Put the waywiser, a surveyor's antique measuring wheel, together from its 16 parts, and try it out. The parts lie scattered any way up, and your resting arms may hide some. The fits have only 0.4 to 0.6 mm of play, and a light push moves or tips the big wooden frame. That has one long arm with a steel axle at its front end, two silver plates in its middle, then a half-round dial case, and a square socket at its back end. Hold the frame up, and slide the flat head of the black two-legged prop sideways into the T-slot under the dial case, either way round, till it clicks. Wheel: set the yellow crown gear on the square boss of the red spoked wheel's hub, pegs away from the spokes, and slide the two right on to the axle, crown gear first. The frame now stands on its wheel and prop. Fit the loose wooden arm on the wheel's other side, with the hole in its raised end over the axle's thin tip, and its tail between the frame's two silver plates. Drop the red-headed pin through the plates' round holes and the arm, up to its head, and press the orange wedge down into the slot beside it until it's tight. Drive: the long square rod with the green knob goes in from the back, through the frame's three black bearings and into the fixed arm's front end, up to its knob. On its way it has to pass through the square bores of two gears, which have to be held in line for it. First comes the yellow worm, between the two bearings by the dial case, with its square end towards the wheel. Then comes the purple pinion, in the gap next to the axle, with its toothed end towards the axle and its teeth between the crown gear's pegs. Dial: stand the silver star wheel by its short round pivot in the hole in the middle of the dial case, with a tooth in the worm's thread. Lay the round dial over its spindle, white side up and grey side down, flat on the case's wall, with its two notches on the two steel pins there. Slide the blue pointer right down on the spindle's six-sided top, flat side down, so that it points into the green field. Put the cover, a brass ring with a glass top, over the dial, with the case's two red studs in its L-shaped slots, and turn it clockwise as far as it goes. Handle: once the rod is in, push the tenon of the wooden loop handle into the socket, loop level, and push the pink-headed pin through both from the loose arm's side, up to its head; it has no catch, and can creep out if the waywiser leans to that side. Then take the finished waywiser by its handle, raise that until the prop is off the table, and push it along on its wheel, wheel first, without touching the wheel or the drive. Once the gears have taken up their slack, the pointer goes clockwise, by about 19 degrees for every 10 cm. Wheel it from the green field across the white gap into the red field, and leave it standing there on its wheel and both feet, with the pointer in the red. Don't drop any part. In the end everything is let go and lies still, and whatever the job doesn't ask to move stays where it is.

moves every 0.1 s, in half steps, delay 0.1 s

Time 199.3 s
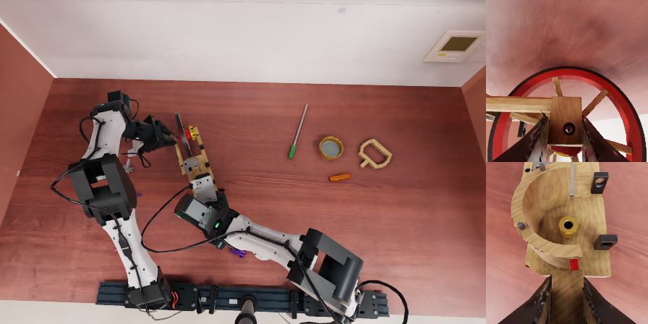C568 R468716308479575562595501532020 L440715359560578516467507594025

L508504501
L508504501
L508504501
L508502501
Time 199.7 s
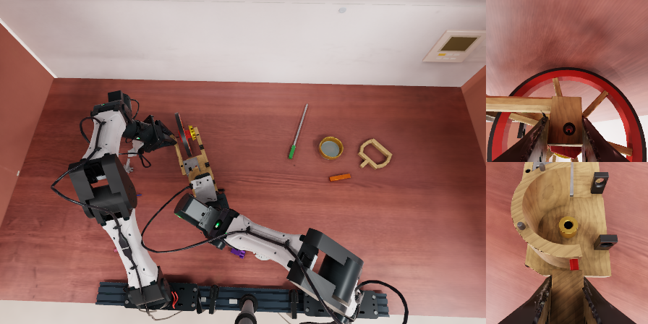C568 R468716308479575562595501532020 L440715359559579515467507594025

L506502503
hold
L499500504
L499500504
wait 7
L500500502497500504490
L504500503496500510490
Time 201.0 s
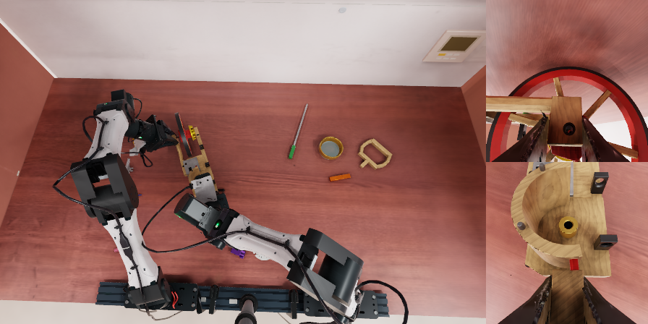C568 R468716308479575562595501531020 L441715359558580515468506594025

L503500505496500513490
L503500505493500515490
L502502502494500511490
L502502502497500506490
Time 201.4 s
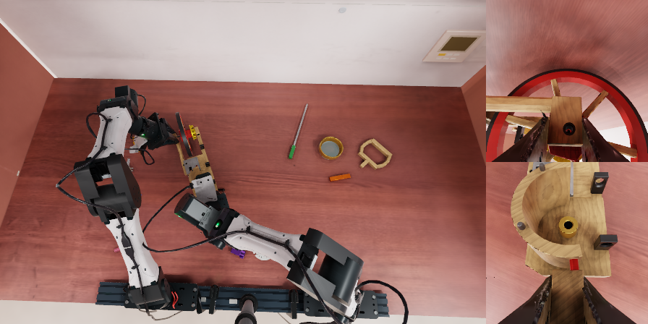C568 R468716308479575563595501531020 L442715360552584513468506594025

hold
hold
hold
L502500500
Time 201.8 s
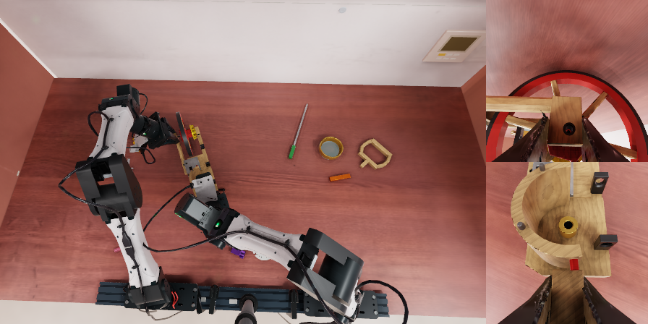C568 R468716309479575563595501531020 L442715360551585512467506594025

hold
L504500501500502500490
L506498503
L508498503
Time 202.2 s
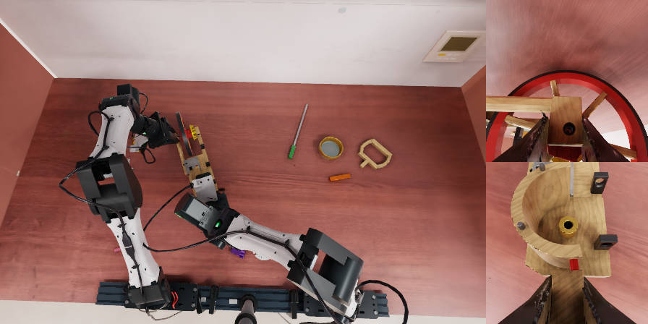C568 R468716309479575563595501531020 L442715360550586512467506594025

L508500501498502500490
L508498501
L508500501500502500490
L514500502500502502490
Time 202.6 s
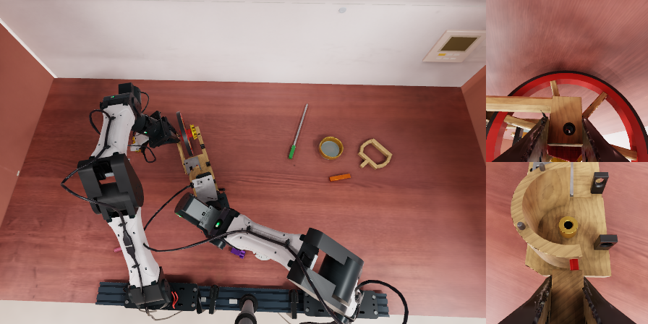C568 R468716309479575563595501530020 L442715360550586511468506594025

L520498503499502504490
L517498505
L514500502
R496500497 L510500502
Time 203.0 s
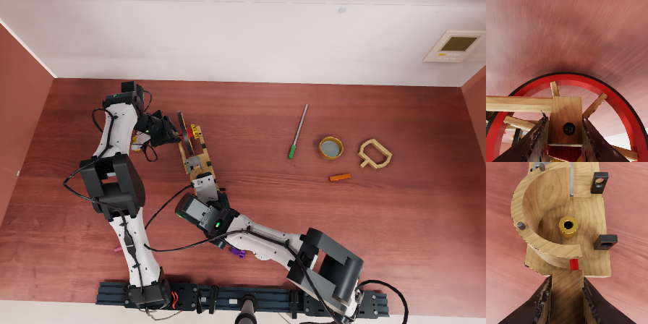C568 R469716309480575563596500530020 L443715361547588511468506595025

R494500497 L510500500
R495500495 L510500500
R496500497 L510500500
R496500497 L510500500
R496500497 L508500499
R496500497 L508500499
R496500497 L506500499
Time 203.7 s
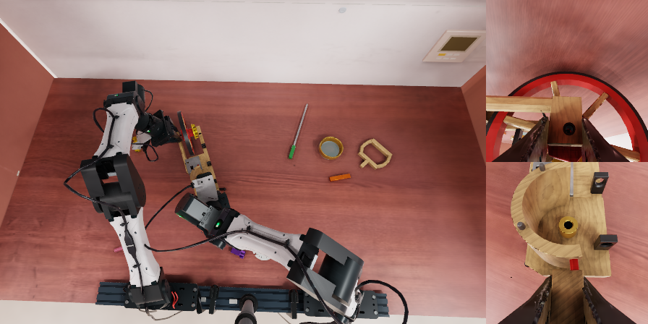C568 R469716309480575563595500530020 L444715361547588510469506595025

R496500497 L504500499
hold
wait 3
L500500500498498498520
L500500500498498498520
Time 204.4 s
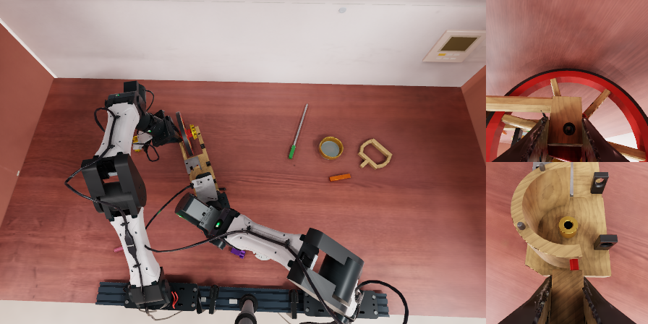C568 R469716309480575563595500531020 L444715361547587510468506595027

L500500500500500498516
L496504499
L494506497501506506500
L494506499503506507500
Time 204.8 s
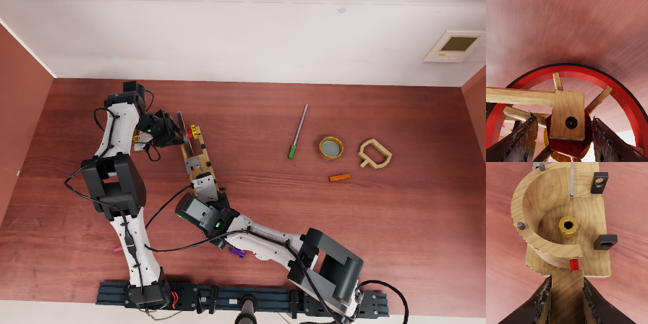C568 R469716309480575563595501530020 L445714361550586510466509594043

L482494501505506507500
L472484499509506508500
L461462502511504508500
L454444496511502510500
L460426495507504509500
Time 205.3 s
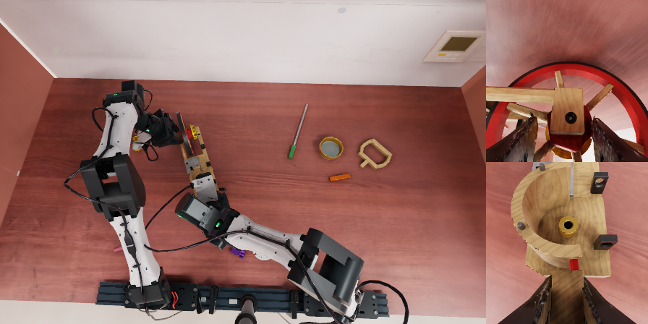C568 R468716308479575562595500532020 L444711361551586510469507595043

L467420492504506511500
R503500505 L478412498512510514500
R503500505 L486420498515512517500
R503500505 L493430495513512518500
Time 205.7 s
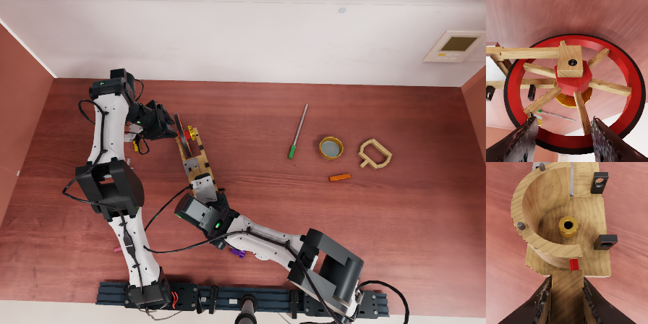C568 R468716308478575562595500532020 L443697360551585511473504596043

R503500505 L504434490518518523500
R503500505 L516436488521528530500
R503500505 L521442483523534534500
R503500505 L519438485528536537500
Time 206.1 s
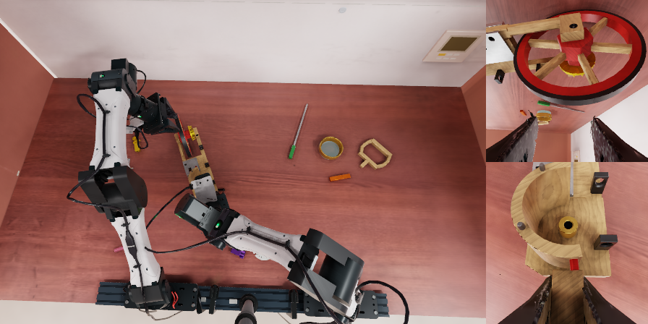C568 R468716308478575562595500532020 L450688359548587511486495599043

R503500505 L513448480528536537500
R504500503 L512452474526534539500
R504500503 L511450467526534539500
R504500503 L509452461526532539500
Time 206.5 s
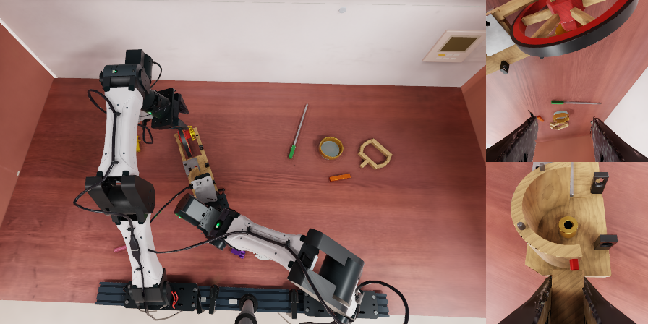C568 R468716308478575562595501532020 L459679356542590515508480598043

R512488502503504505490 L504452450526530537500
R520476499504502511490 L501452445530528537500
R521476497504502511490 L489466458523518532500
R518462503505502517490 L486472451521514530500
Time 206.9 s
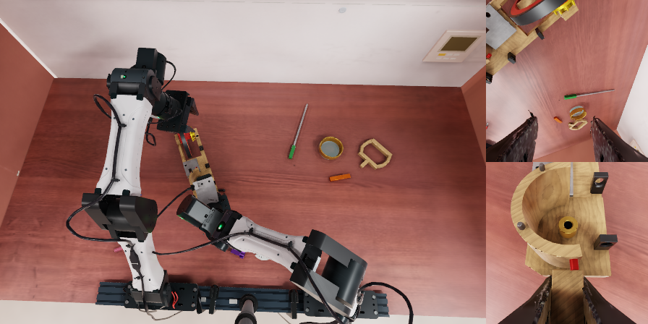C568 R469715307476575562594503533020 L465671348537591520525470592043

R514446512509502522490 L485478445523512530500
R512442516509502522490 L481486446517508529500
R512416526505494517490 L475488466514504525500
R516390539506488513490 L467500489509498522500
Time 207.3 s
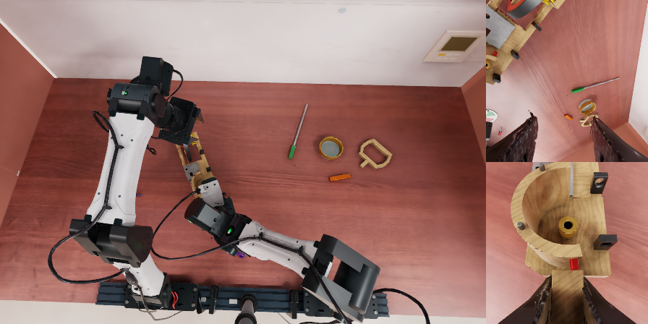C568 R470714304470575559593509536020 L469665340535590526535461585043

R514386541510488512490 L465516500503494521500
R519370544513478508490 L467520501501494518500
R525358543512470504490 L467518501501494518500
R515364543515476507490 L470518499499494518500
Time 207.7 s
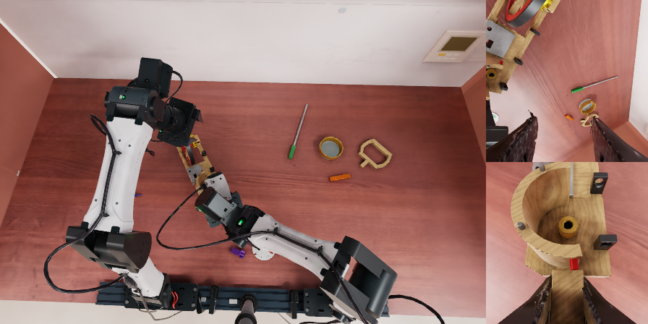C568 R478709303467582547588509546020 L468665339533590528536461584043

R495382544522484514490 L472510499501494516500
R502380539522476514490 L478504500502496512500
R523364534516466513490 L484500499503496509500
R542378527512458512490 L490496500
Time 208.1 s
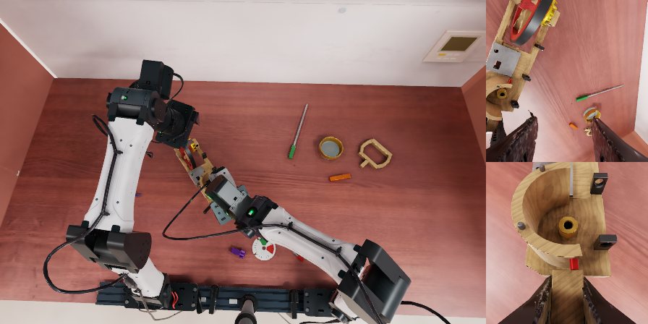C568 R482705303465585539584509554020 L466667339527592528537463585043

R543404519512452514490 L494496499
R535428520517446521490
R534448516518442525490
R533478509518444527490
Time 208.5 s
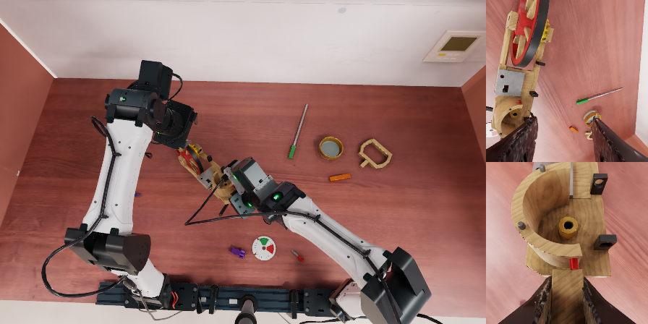C568 R495702303457587525570514570020 L465667339525592529537463585043

R529496507517446529490
R520496503517450529490
R520504489517452529490
R517508483517456529490
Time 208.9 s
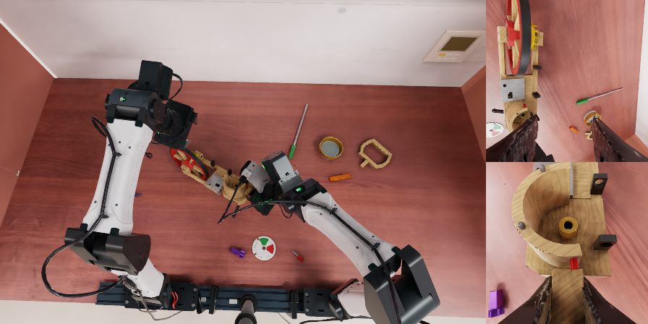C568 R502707305447582520557518580020 L465667339525592529537463585043

R514508476515458529490
R510504475512462524490
R501494480511470520490
R495494483516474513490
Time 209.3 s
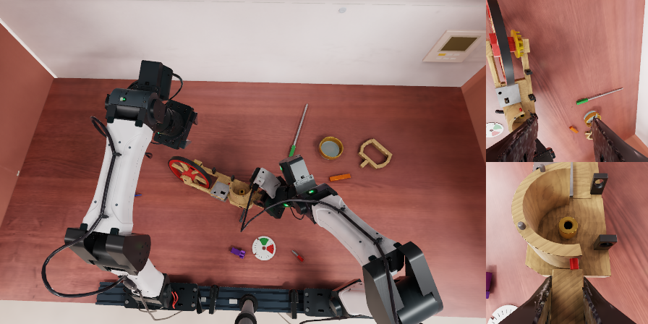C568 R507713303437576515542518589020 L465667339525592529537463585043

R495498483517478509490
R497502481515480507490
R497502483511484508490
R493504491510488504490
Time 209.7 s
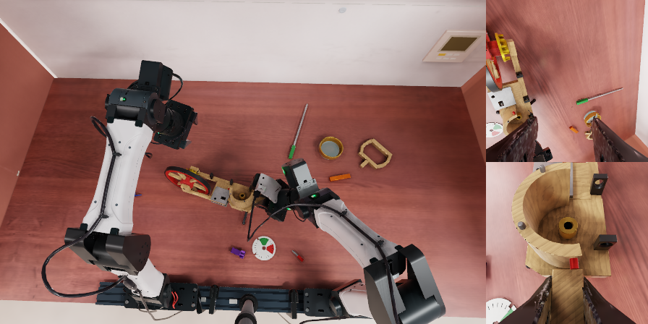C568 R508714302436575516536511593020 L465667339525592529537463585043

R492506499510492500490
R491510503513494496490
R495514507513496494490
R499512506509496493490
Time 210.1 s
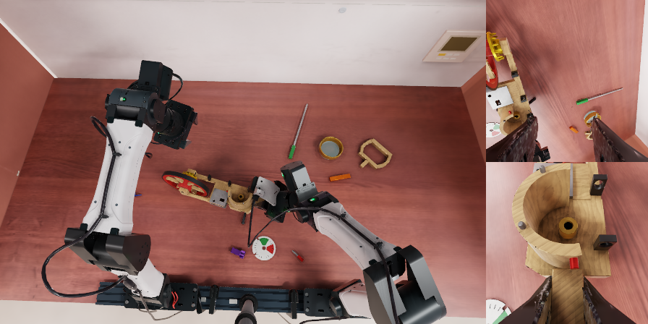C568 R506715302436574519533504594020 L465667339525592529537463585043

R503510505505498495490
R505510505505498495490
R505510505503498494490
R505510505
R505510505
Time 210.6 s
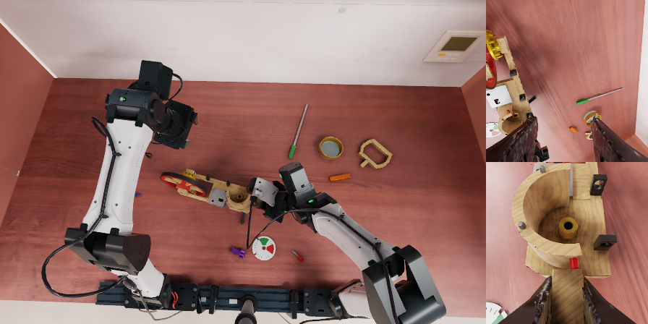C568 R506715302436574520532502595020 L465667339525592529537463585043

R505510505
R506510503
R506508503
R506508501
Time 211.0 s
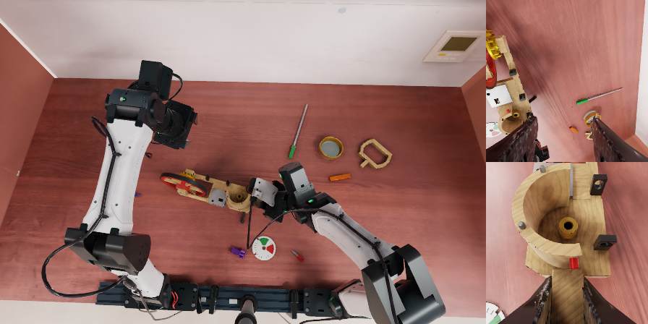C568 R506715303436574520531501595020 L465667339525592529537463585043

R504506501
R504506501
R504504501
R502504500
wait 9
R502500500
R500500500
R500500500500500500520
R500500500500500500520
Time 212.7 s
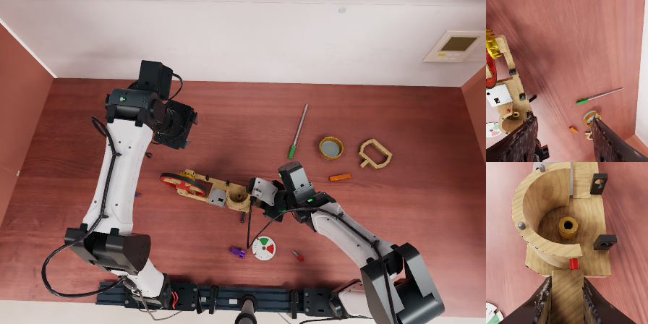C568 R506716303437575520531501595021 L465667339525592529537463585043

R498498500500500502516
R489480502505498509500
R488478500505496509500
R490478500503496509500
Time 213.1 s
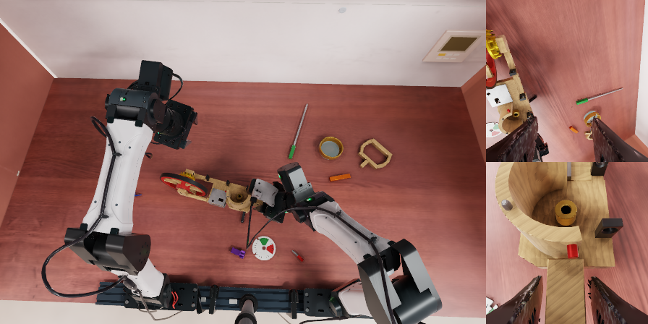C568 R507718303440578519532501595038 L465667339525592529537463585043

R498468502502498511500
R505456505502498512500
R517438505504500511500
R529424511507500509500
R533414509511500510500
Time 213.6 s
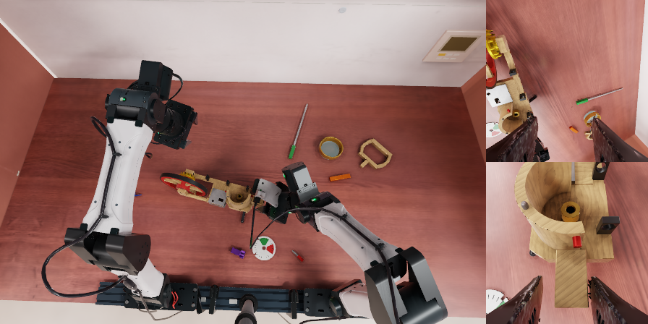C568 R511714301438577517532504595038 L465667339525592529537463585043

R537410508513498508500
R532450481500502498500
R525486462489504490500
R521514447481510481500
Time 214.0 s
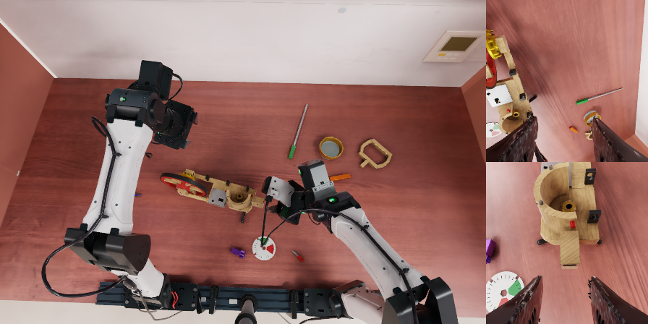C568 R516705297439577517533506594038 L465667339525592529537463585043

R525532437474518473500
R520528455481516479500
R530534452480522474500
R540540442477524468500
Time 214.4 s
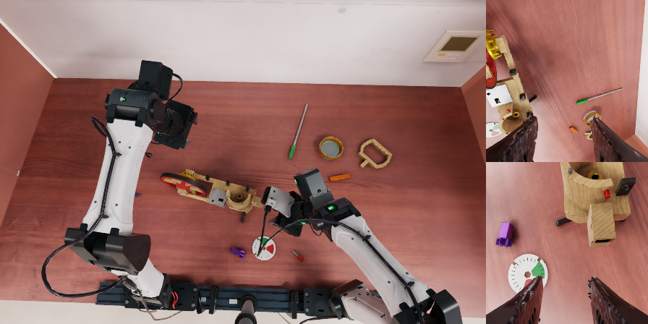C568 R518708289448585511538511592038 L465667339525592529537463585043

R534532451480520472500
R540530454483522469500
R547532447484524465500
R542528454486520471500
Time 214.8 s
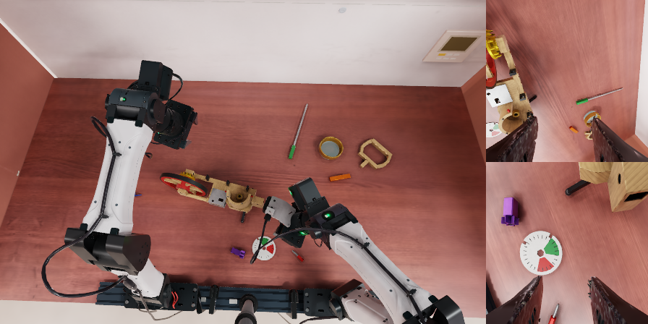C568 R522712280460592505545514588038 L465667339525592529537463585043

R550526456489522468500
R559528447488522462500
R550524456489518468500
R552520466495520467500
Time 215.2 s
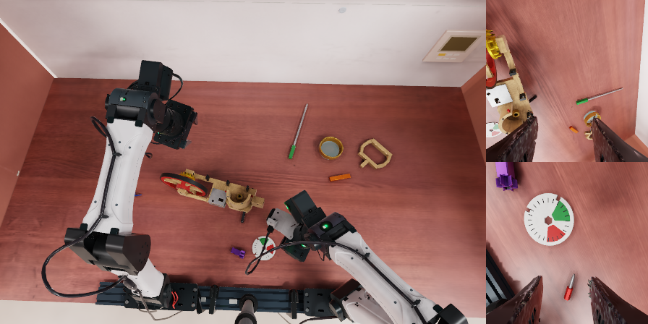C568 R529715271477597500554513583038 L465667339525592529537463585043

R554518468497518467500
R555518464497518467500
R545514475498516473500
R535520485502512478500
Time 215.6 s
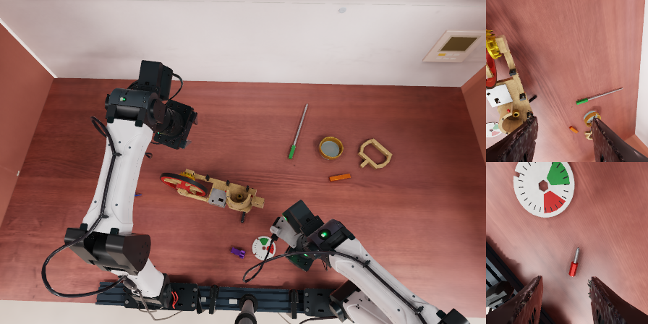C568 R535716266489599498560508580038 L465667339525592529537463585043

R528526490501508482500
R526530492502506486500
R521528495502506488500
R519526495502506488500
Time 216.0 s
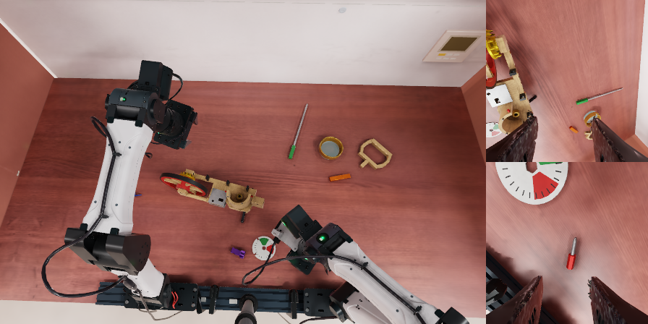C568 R537719264494600499561504579038 L465667339525592529537463585043

R517524495502504490500
R519524495500504490500
R519524493500504490500
R517518495500504490500
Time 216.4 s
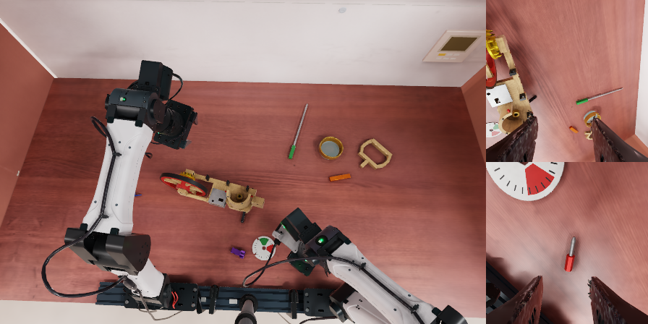C568 R538722264495600500562502579038 L465667339525592529537463585043

R515514494500504490500
R513510496499504492500
R513512496497504491500
R512510498497504491500
